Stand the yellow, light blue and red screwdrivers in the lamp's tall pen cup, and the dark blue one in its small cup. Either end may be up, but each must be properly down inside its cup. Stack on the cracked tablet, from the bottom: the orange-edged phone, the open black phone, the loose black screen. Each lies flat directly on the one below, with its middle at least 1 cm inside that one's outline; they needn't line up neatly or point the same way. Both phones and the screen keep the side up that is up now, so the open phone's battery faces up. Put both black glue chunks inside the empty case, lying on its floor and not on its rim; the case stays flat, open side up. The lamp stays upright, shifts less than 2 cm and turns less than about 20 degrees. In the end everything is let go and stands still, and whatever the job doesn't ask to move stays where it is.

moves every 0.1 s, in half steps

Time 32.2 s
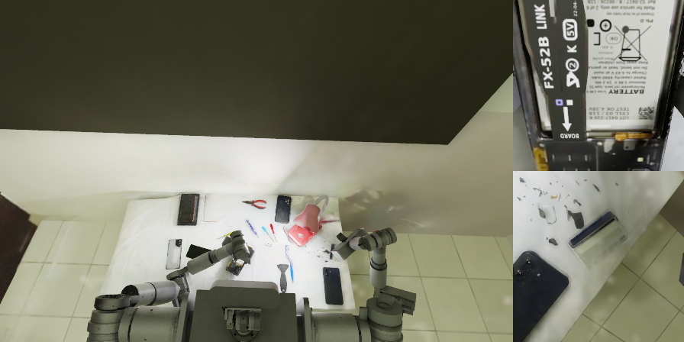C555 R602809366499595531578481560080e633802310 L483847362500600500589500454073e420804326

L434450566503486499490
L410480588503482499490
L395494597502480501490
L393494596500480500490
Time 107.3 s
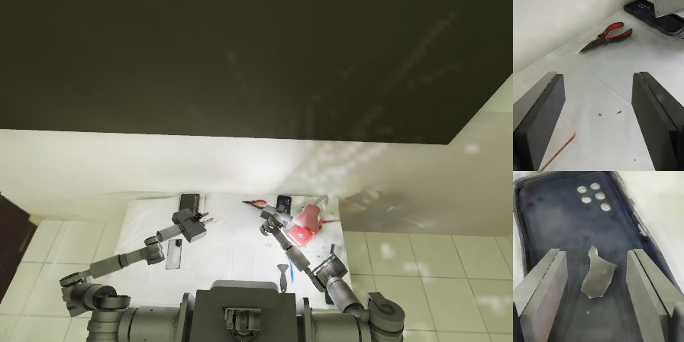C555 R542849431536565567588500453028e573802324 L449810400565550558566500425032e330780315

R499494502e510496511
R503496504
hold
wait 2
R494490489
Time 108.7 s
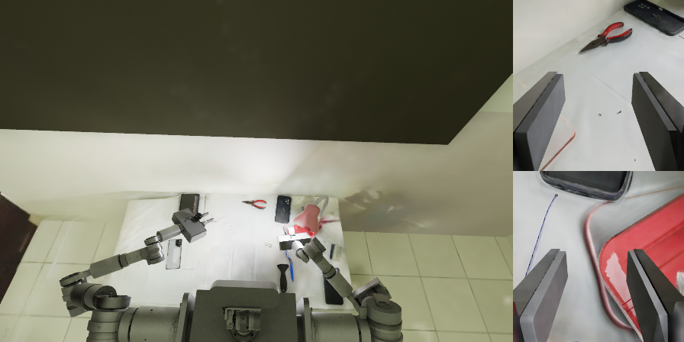C555 R548842390490578561598497519028e618811304 L449810400565550558566500425032e330780315

R588500415476444485500
R595498434474446479500
R598496446473448477500
R599492458472450474500
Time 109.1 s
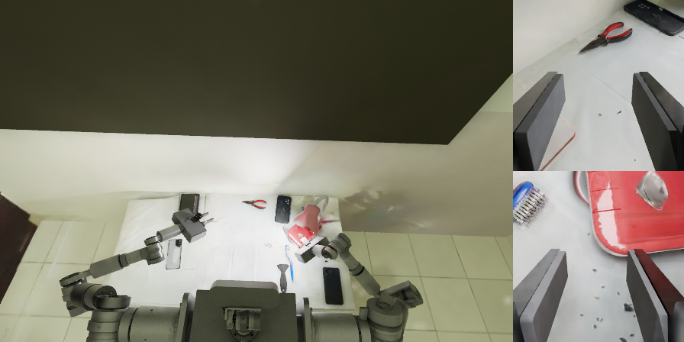C555 R565842374481591537579492560028e641801304 L449810400565550558566500425032e330780315

R599494462471450473500
R597492468472452474500e542456528
R596494465473452472500e531460528
R586498463472452474500
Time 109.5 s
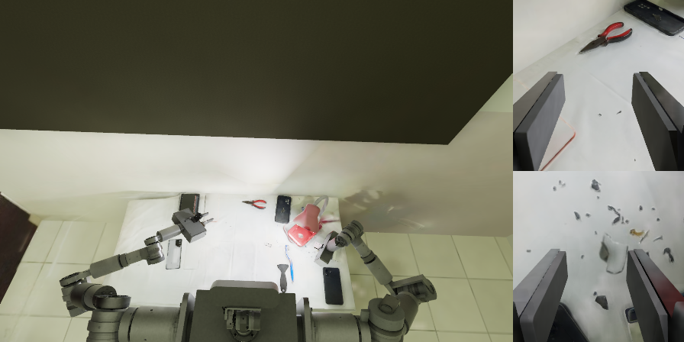C555 R585841365491599510549495587028e649792310 L449810400565550558566500425032e330780315

R582502466474454475500
R550528483485474484500
R519552498495494496500
R504546495
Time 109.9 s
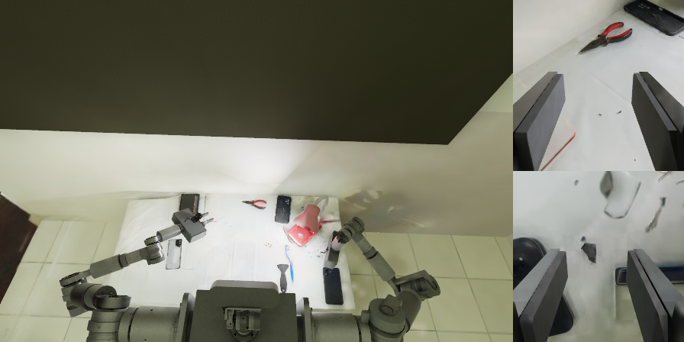C555 R594847362499600501533500594028e652789311 L449810400565550558566500425032e330780315

R503530495
R501512498
hold
hold
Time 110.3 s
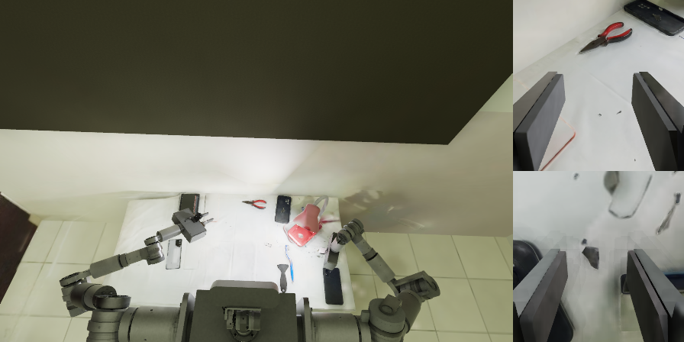C555 R594850362499600500534500594028e652790310 L449810400565550558566500425032e330780315

hold
R501512498
R504522495
R503522495
R502520496
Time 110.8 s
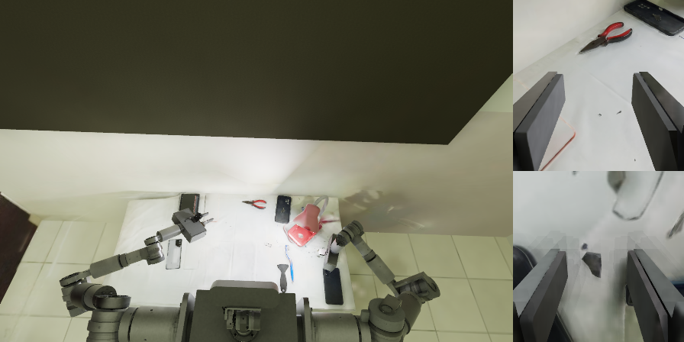C555 R594853361499600500534500594028e652791308 L449810400565550558566500425032e330780315

R501514498
R501508498
R500504500
R500504500
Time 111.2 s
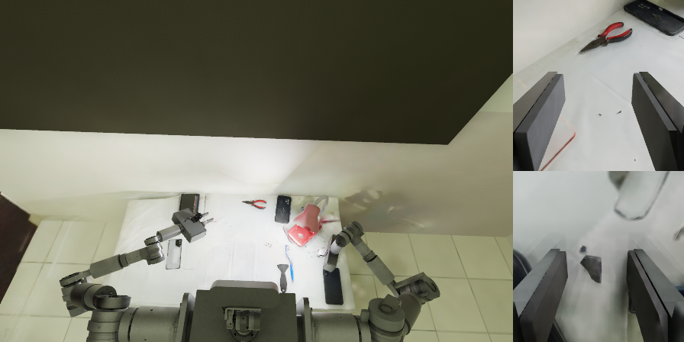C555 R595855361499600500534500594028e652791308 L449810400565550558566500425032e330780315

hold
hold
hold
hold
R500502500
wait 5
R500502500500498500479
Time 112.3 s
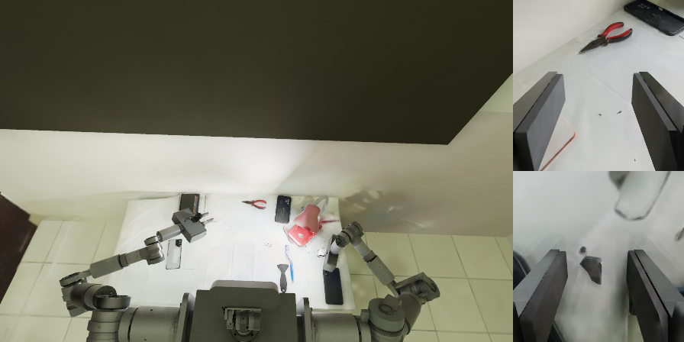C555 R595855361499600500534500594021e652791308 L449810400565550558566500425032e330780315

R500502500500498500479
R500500500500500500494
R499496497
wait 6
R498482499
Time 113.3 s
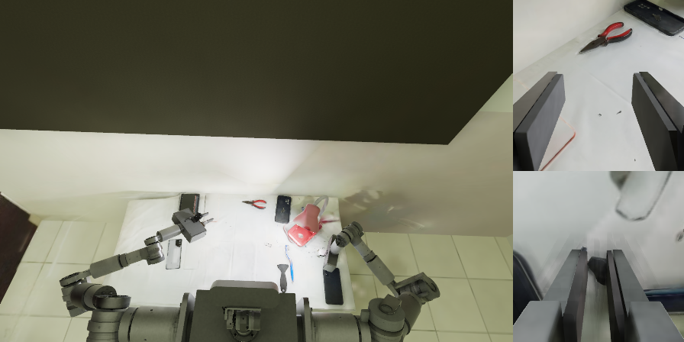C555 R595855360500600499534501594009e652791308 L449810400565550558566500425032e330780315

R498464499
R464454505510518507500
R435452512517534515500
R420460511519538520500
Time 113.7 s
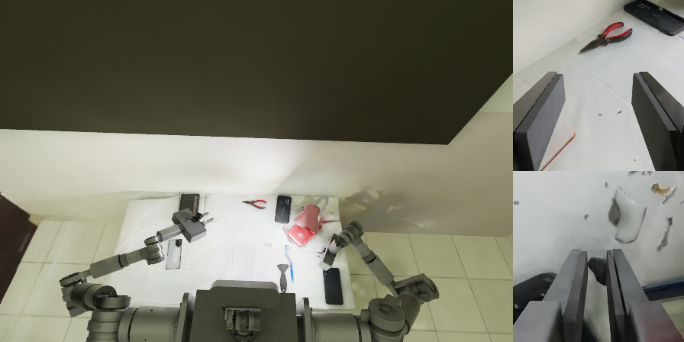C555 R587846362494599508550496586009e650792308 L449810400565550558566500425032e330780315

R413468510518542522500
R413472510518542522500
R413474512520542523500
R418478519519542520500e437548488
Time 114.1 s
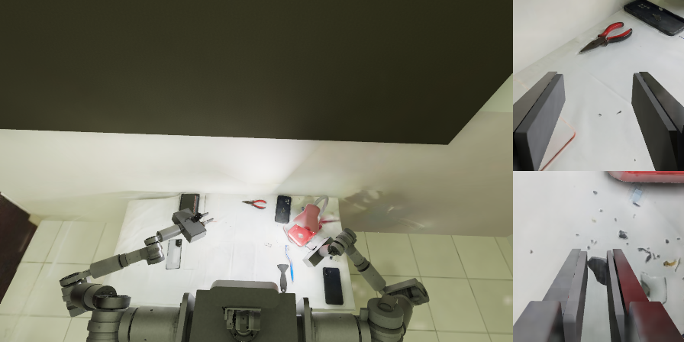C555 R570840366485595527577494563009e642799307 L449810400565550558566500425032e330780315

R421484527518544517500e424548493
R422490539517546515500
R427492548518544513500
R433498559517544510500
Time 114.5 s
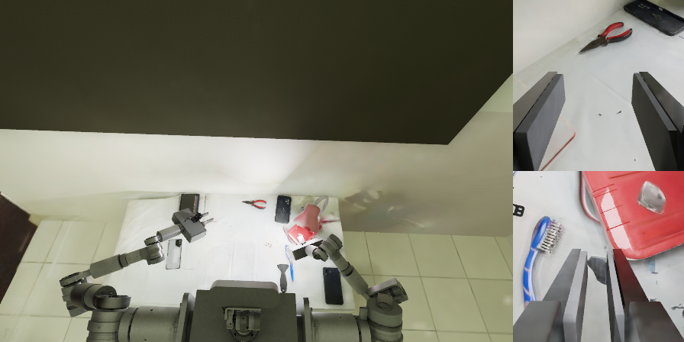C555 R556837377489588546595496531009e625807308 L449810400565550558566500425032e330780315

R437504568516546508500
R443510579514548504500
R449514586512548503500
R452516594513548501500
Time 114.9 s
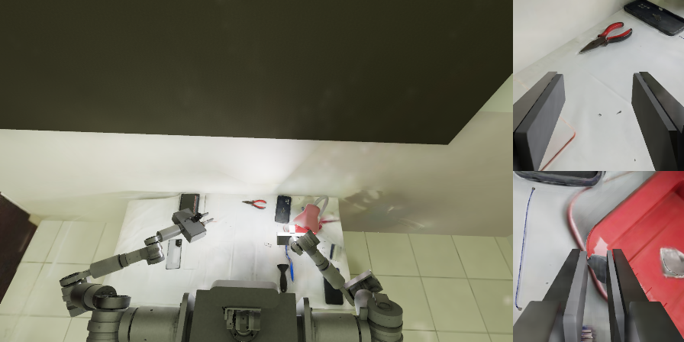C555 R547841397510582556599497487009e601809315 L449810400565550558566500425032e330780315

R454518598513548500500
R454518598513546501500e376478539
R455518596511546501500e376464544
R470524574506532501500
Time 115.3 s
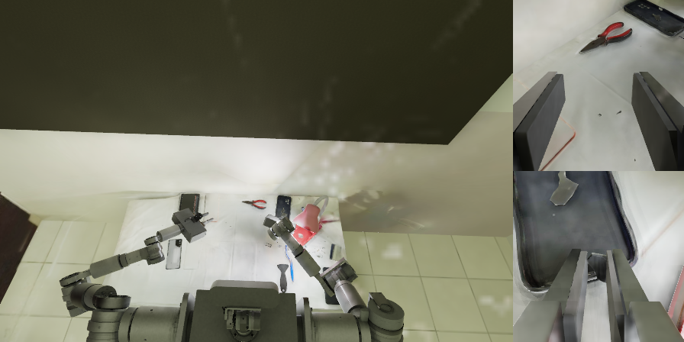C555 R541846415527578557591499459009e582806322 L449810400565550558566500425032e330780315

R482522558504516500500
R502528538503508499500
R507528523
R507520510
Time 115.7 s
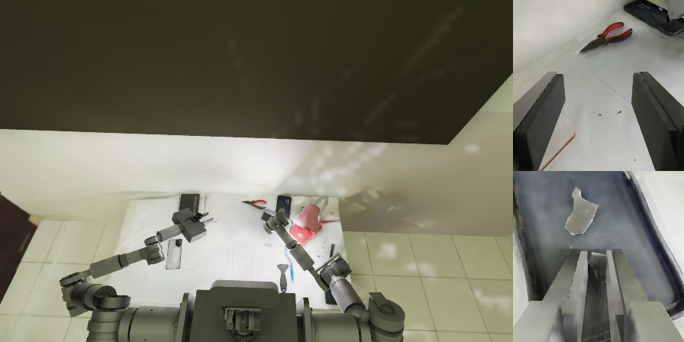C555 R541851422530576557588500453009e576803325 L449810400565550558566500425032e330780315

R504514502
R500508500
R500506500
Re507496508
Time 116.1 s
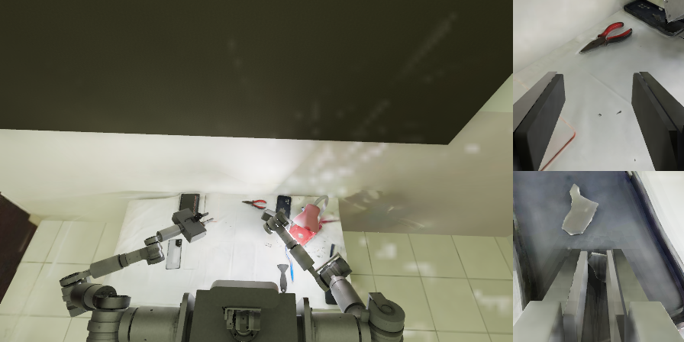C555 R541852422530577557589500453009e577802325 L449810400565550558566500425032e330780315

Re507496508
R501496503
hold
hold
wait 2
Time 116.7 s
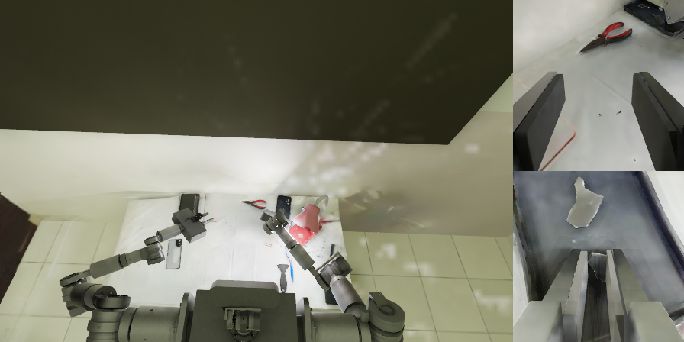C555 R540853422530577557589500454009e577802326 L449810400565550558566500425032e330780315

R500500500500500500514
R500500500500500500514
R500492500500500500505
R500482500
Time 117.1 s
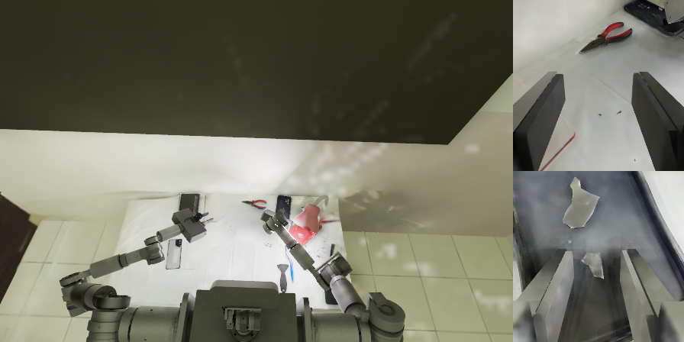C555 R541852422530577557588500453022e577802326 L449810400565550558566500425032e330780315

R492460485
R480438467
R479446470
R484464477
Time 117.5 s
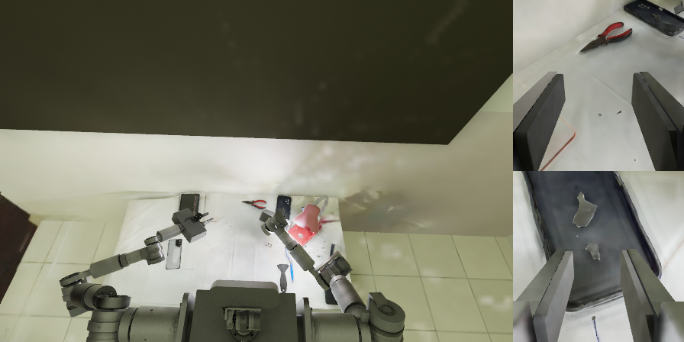C555 R539842417530577557588499453022e577802326 L449810400565550558566500425032e330780315

R493482488
R495494497e505496509
Re505496509
hold
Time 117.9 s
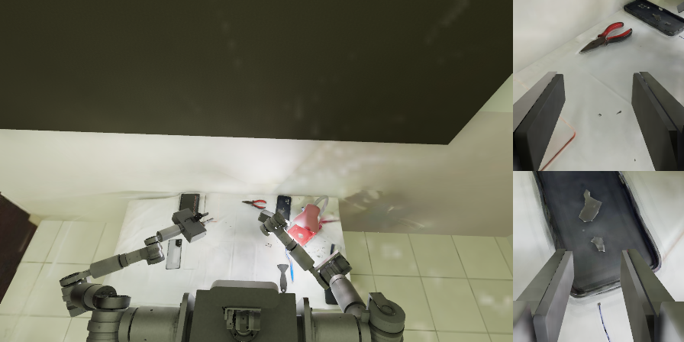C555 R537840415529577557589500454022e577801327 L449810400565550558566500425032e330780315

hold
hold
hold
hold
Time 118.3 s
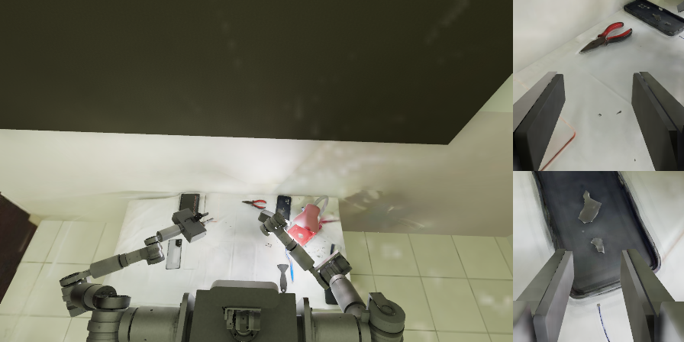C555 R537840416530577557589500454022e577801327 L449810400565550558566500425032e330780315

hold
hold
hold
hold
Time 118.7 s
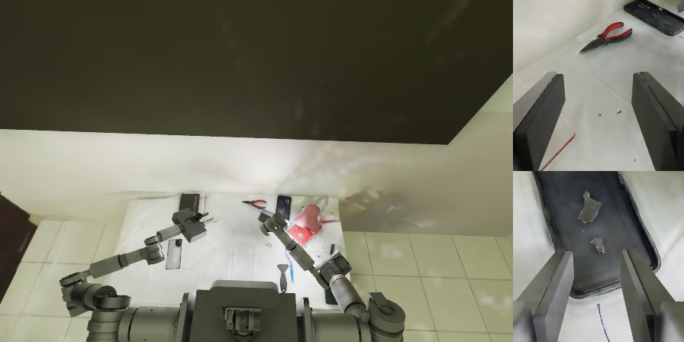C555 R537840416530577557589500454022e577801327 L449810400565550558566500425032e330780315

hold
hold
hold
hold
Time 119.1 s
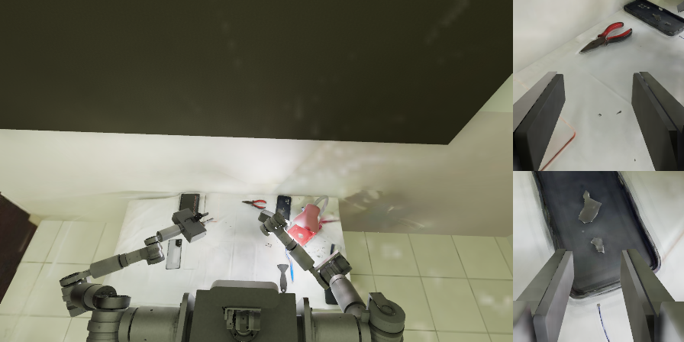C555 R537840416530577557589500454022e577801327 L449810400565550558566500425032e330780315

done
